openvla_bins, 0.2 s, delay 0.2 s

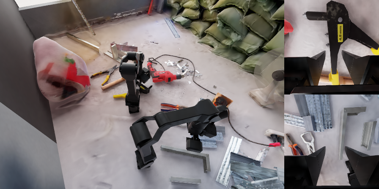R 231 203 708, -1 61 79, -21 77 -60, 52. L -27 -80 1071, 0 61 79, -67 58 -45, 44. Camera 825, 0 -61 -79

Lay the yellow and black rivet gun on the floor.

128 128 128 128 128 128 155 128 128 128 128 128 128 0
